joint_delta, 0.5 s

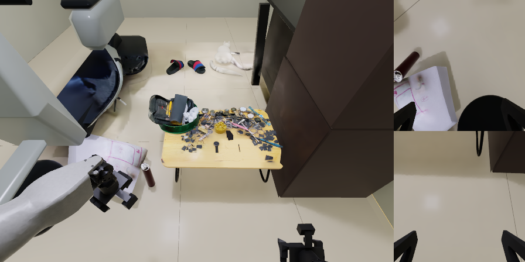R joints 40 -5 -6 119 -5 -37 3, 325 -279 127, 68 -1 -74, 0 -100 1, 89. L joints 21 63 -47 -105 -35 3 75, 465 357 203, 5 6 -100, -85 53 -1, 89. Torso joints -555. Base. Head 0 49. Camera 161 59 903, 67 0 -74, -1 -100 0

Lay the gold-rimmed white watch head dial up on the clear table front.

L500500500500500500500499 B525502480
